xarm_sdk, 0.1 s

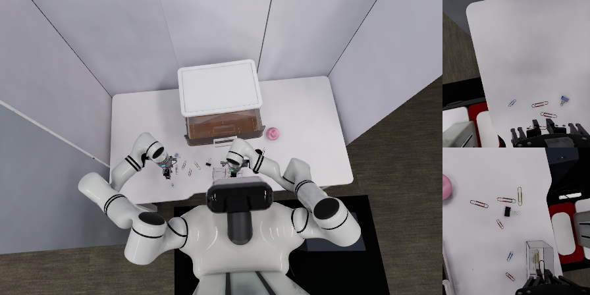R 252 -20 96, 1 0 -100, -99 16 -1, 9. L 282 263 138, 0 0 -100, 99 -14 0, 19. Camera -20 41 1324, 31 -1 -95, -7 -100 -1
right.set_servo_cartesian([252.2, -19.9, 96.0, -179.3, 0.1, -99.0])
right.set_gripper_position(125)
left.set_servo_cartesian([282.3, 262.9, 138.1, 179.8, -0.1, 81.7])
left.set_gripper_position(253)

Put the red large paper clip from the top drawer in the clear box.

right.set_servo_cartesian([252.3, -20.0, 93.1, -179.5, 0.1, -99.5])
right.set_gripper_position(51)
left.set_servo_cartesian([282.3, 263.2, 137.9, 179.8, -0.1, 81.7])
left.set_gripper_position(275)
